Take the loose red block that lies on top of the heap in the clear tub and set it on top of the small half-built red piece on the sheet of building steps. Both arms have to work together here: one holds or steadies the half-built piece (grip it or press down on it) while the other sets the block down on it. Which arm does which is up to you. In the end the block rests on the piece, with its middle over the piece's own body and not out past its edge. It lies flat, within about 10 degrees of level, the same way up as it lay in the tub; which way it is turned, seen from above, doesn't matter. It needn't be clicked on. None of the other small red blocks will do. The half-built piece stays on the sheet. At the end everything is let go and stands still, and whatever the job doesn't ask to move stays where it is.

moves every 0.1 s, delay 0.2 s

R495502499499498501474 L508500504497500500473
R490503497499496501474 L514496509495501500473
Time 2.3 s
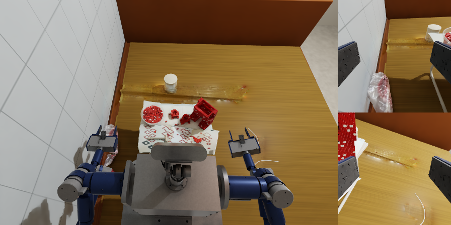C559 R606773387503536593596472508086e617755245 L406772393502537593600503497086e402757250

R483505495498493501489 L525495517492503500489
R477507493496490502500 L533495523489504500500
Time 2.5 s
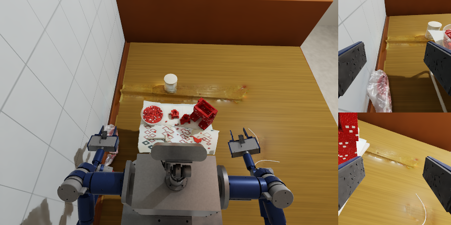C559 R604773387500537593596473511064e620754245 L409774394502542591600503497062e402760254

R471509492495488503500 L542495530486508500500
R467511491495486503500e529491511 L547497534484512501500e491518606
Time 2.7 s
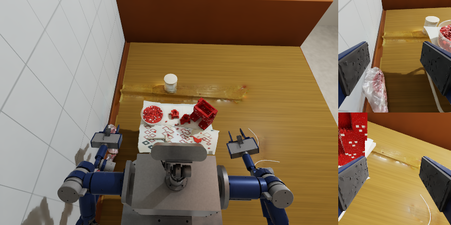C559 R599774386493539592595475518062e625752246 L416774398504550586600503493061e403765267

R465512492495485504500 L549498537483516502500e490503610
R465513493495486504500 L547499538483517503500
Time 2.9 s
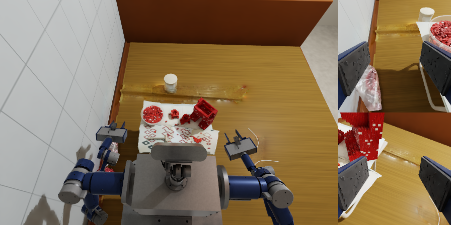C559 R592778384482543589593478529061e632750248 L426774404511561579599502485060e402769287

R465514493495486503500 L547501538484520505500
R465514494495485504500 L547503538484522506500
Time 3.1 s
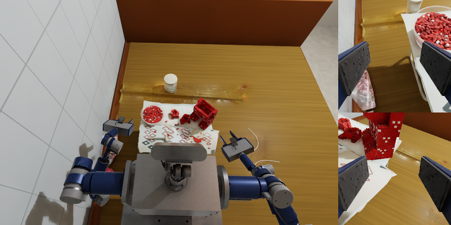C559 R585781383472545585590483540061e638749252 L437776411519572567596501472060e402768309

R466514495495485504500 L547505538484524507500
R466515496495485503500 L546506537485526508500
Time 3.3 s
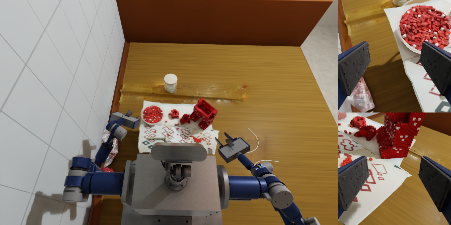C559 R575785382459548577584488552061e646746260 L450780420526583550588501452060e404760332

R469515498496486503500 L542507534488526508500
R472514500496488504500 L539507532489525509500
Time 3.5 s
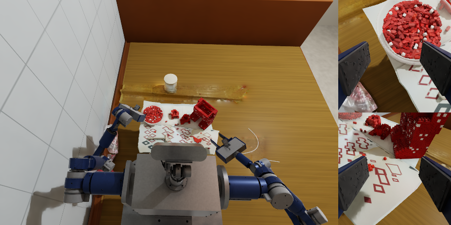C559 R570788381451549572580491560061e650745267 L457782425528588538580500440060e407753343

R477512501497490503500 L533508525491522508500
R481509502497491502500 L528504522495519507500
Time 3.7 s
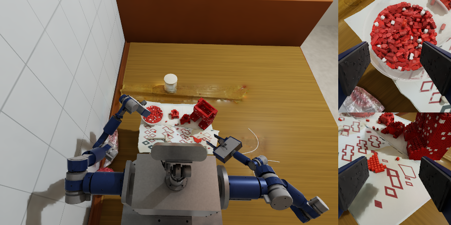C559 R564791381444550566574495567061e654743275 L465786431527593524567500426060e412742354

R485507502498494502500 L520506516496515506500
R488504502499496502500 L516503512498511504500
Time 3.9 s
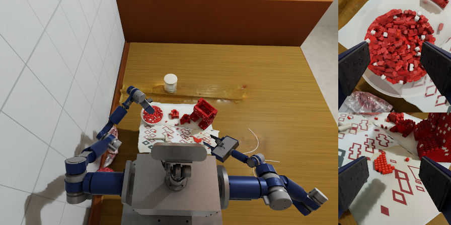C559 R560794381439551561570498572061e656742281 L470788435524596516556499417060e418732361

R493501501499497501500 L510498508500506502500
R497498501 L505496503
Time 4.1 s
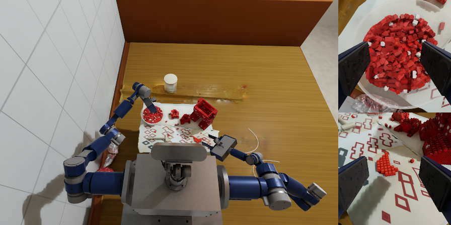C559 R558796381437551558567499574061e656742284 L473790438522597512549499413060e423725365

R498498500 L502497500
R498499499 L501497501
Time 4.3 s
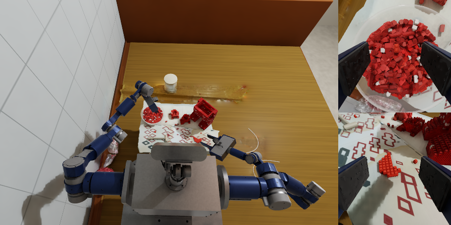C559 R558795382436551558567500574061e656742285 L475790438522597511548499412060e424723366

R498498500 L501497501
R499498500 L501498501
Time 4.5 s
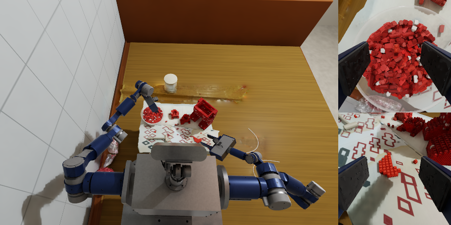C559 R558795382436551558567500575061e656742285 L475789438522597511548500412060e425723366

hold
hold
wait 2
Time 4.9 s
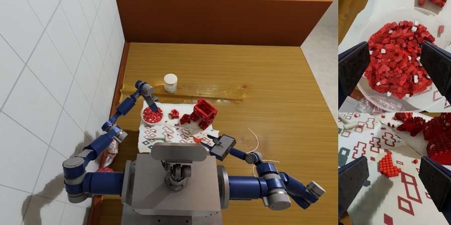C559 R558795382436551558567500575061e656742285 L475789438522597512547500412060e425723366

R494503505500500500460 L501506499499499500460
R489507510500501501460 L502512499499499500460
R488508511500501501462 L503514499500499500481
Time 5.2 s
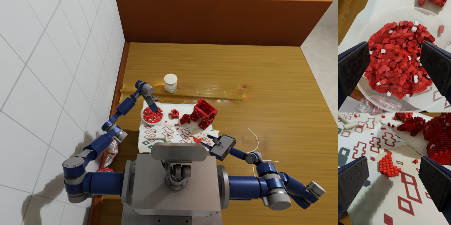C559 R556796383436550558567500574032e654744286 L475790438522597511548499412031e425723366

R489509509500500500475 L503513500500499500493
R492510507 L502512499
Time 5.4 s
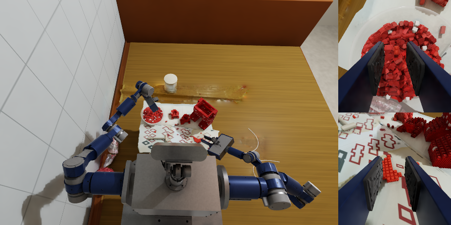C559 R554798385436550558567500574002e651747286 L476793438522597511548499413021e426723365

R494510505 L501510500500499501500
R496508502 L500508500
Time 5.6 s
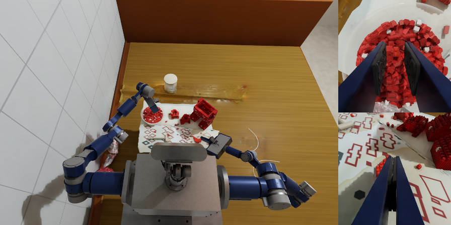C559 R553800387436551558567500574000e648749287 L476795438522597511549499413019e426724365

R498505501 L501505500
R500502500 L500502500
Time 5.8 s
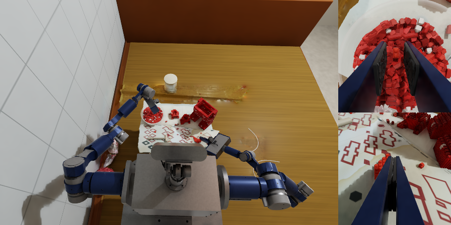C559 R552802387436551558567500574000e648750287 L476797438521597512549500413019e427724365

hold
hold
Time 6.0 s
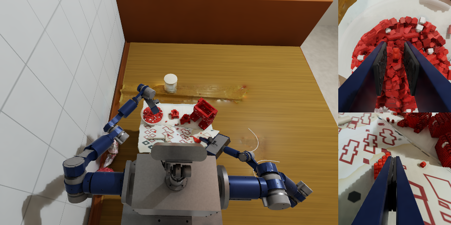C559 R552802387436551558567500574000e647750287 L476797438521597511549500413019e427724365

hold
hold
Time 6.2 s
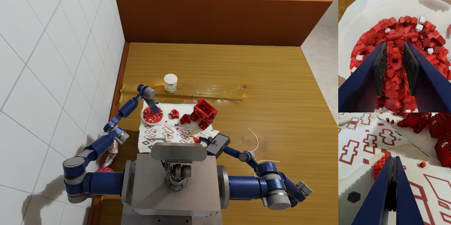C559 R552802387436550558567500574000e647750287 L476797438521597511549500413019e427724365

R500503500 L500503500
R501505501 L500505500
R502506500 L501503500500500499481
R502506499 L501501500500500499481
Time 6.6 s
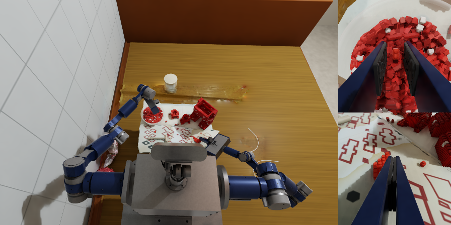C559 R552803387436551558567500574000e647750287 L476798438521597512550500413019e427724365

R501504498
hold
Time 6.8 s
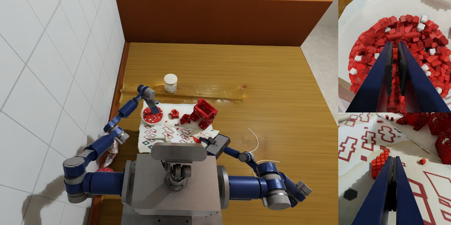C559 R553804387436550558567500574000e647750287 L476799438521597512549500413005e427724365

hold
hold
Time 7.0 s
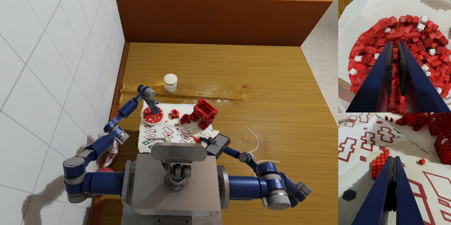C559 R553804387436550559567500574000e647750287 L476799438521597512549500413005e427724365

L501490499
L502481498500501500496
R501501499 L513473491500502501496
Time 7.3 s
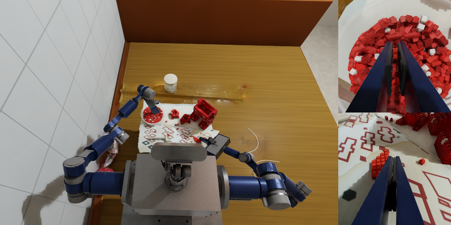C559 R553804387436550559567500574000e647750287 L476798437521597511549499413005e427724365

R501501500 L522467483500503501496
L535474472499504500496
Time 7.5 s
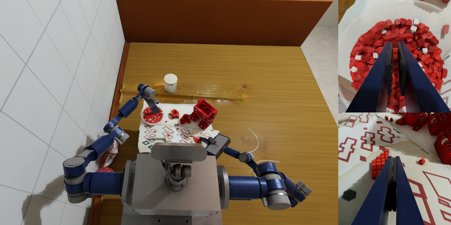C559 R553804387436550559567500574000e647750287 L477793436521597511549499413005e427724365

L547481465499505500496
L553491460500505500496
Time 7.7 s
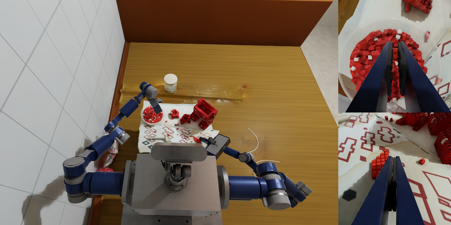C559 R553804387436550559567500574000e647750287 L488785428521597510545499411005e431725363

L554497460500505500496
L553505458500505500496
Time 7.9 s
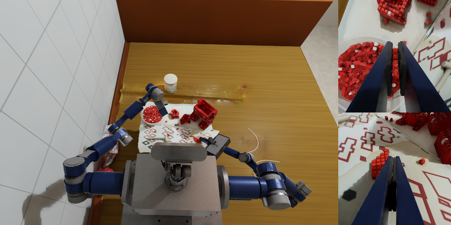C559 R553804387436550559567500574000e647750287 L496783422522597510543499409005e435726362

L553508459500505500496
L553514459499505500496
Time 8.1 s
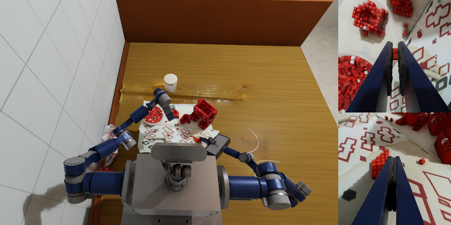C559 R553804387436550559567500574000e647750287 L507784413522597509539500408005e441728358

L553516460500505500496
L547518463500504500496
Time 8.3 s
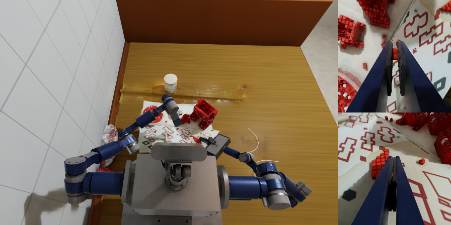C559 R553804387436550559567500574000e647750287 L518786404522597507536499407005e447729354

L541519468500504500496
L535519473500503500496
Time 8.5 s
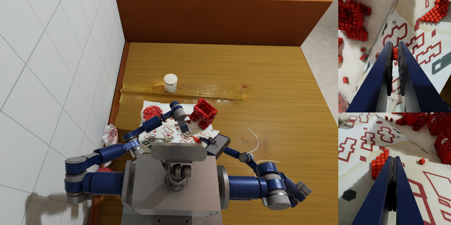C559 R553804387436550559567500574000e647750287 L528790396522597507532499405005e453730351

L530517477500503500496e525499480
L521514484e520499483
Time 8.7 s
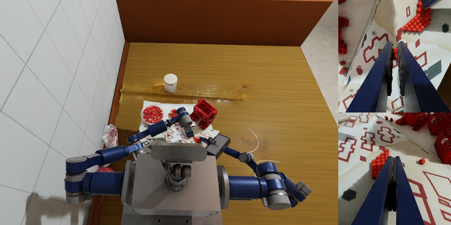C559 R553804387436550559567500574000e647750287 L536794390522597506530499405005e458730347

L516511487
L508506494
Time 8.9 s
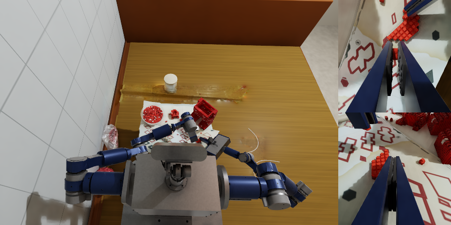C559 R553804387436550559567500574000e647750287 L541797386522597506528500404005e462729343

L502501499
hold
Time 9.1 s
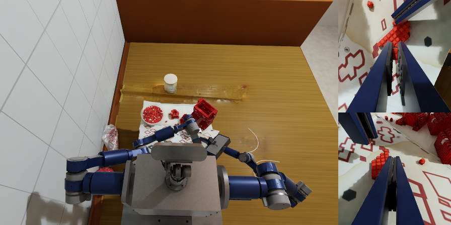C559 R553804387436550559567500574000e647750287 L542799384522597506528499404005e464729342

hold
L505504501500501500496
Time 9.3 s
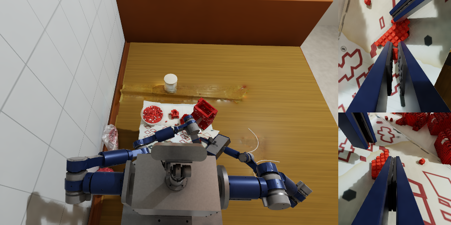C559 R553804387436550559567500574000e647750287 L542799384522597506528499404005e464729342

L510508501
L510509502
L508509502500500499496
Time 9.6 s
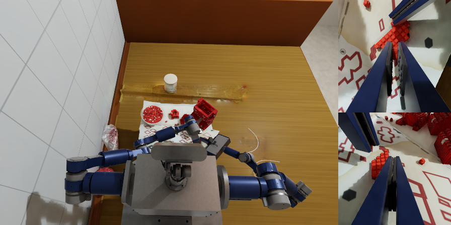C559 R553804387436550559567500574000e647750287 L544801385522597506528500404005e466727342

L505507501e505497497
L502505500
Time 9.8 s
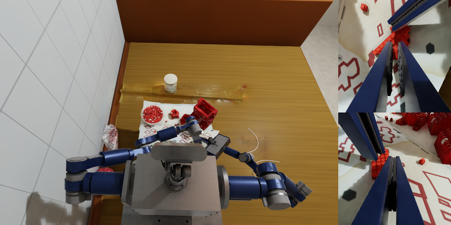C559 R553804387436550559567500574000e647750287 L545803385522597506528500404005e467725342

L501504500
L500503500
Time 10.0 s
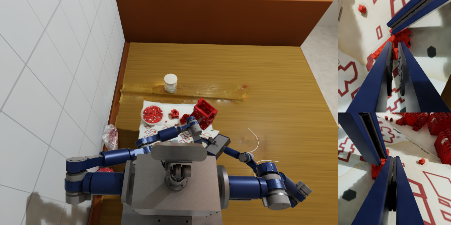C559 R553804387436550559567500574000e647750287 L546804386523597506528500404005e468724341

hold
hold
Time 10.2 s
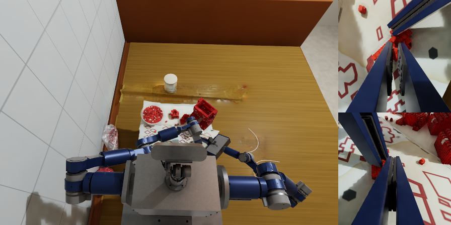C559 R553804387436550559567500574000e647750287 L546805385523597506528500404005e468724341

hold
hold
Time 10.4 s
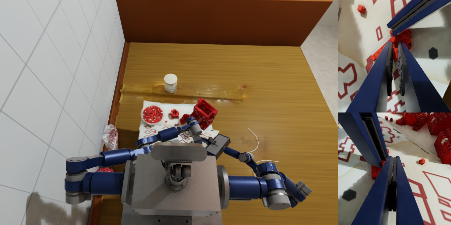C559 R553804387436550559567500574000e647750287 L546805385523597506528500404005e468724341

L500501500
L500502500
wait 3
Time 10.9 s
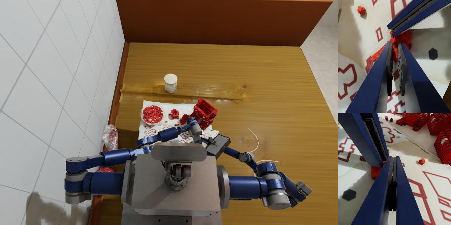C559 R553804387436550559567500574000e647750287 L546805386523597506528500404005e468724341

hold
L500500500500501500514
L500500500500501500511
L500499500
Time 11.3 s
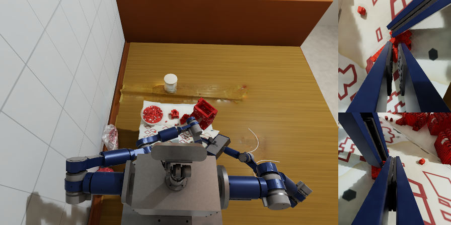C559 R553804387436550559567500574000e647750287 L546805385523597506527500404014e468724341

L500498500
R500500500 L500493500
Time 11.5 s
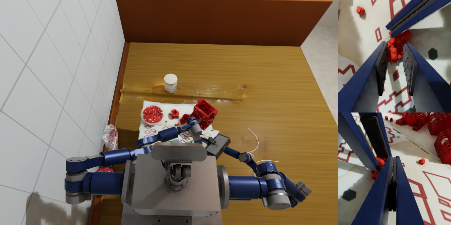C559 R553804387436550559567500574000e647750287 L546805385523597506527500404016e468724341

R499499500 L500488500
R500493500 L499480500500500500509
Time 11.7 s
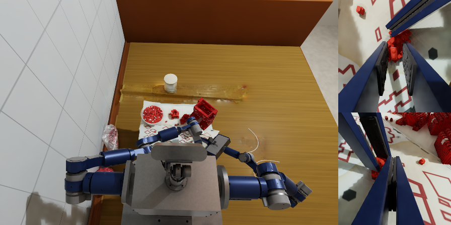C559 R553804387436550559567500574000e647750287 L546804385523597506527500404016e468724341

R501488499 L496474499500500500509
R509484492501500500530 L493473498500500500528
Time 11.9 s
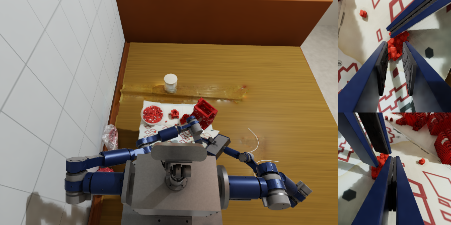C559 R553803387436550558567500574000e648750287 L546798385523597506527500404023e468724341

R517481487501500500530 L491474497500500500525
R520484484500500500524 L492481497500500500508
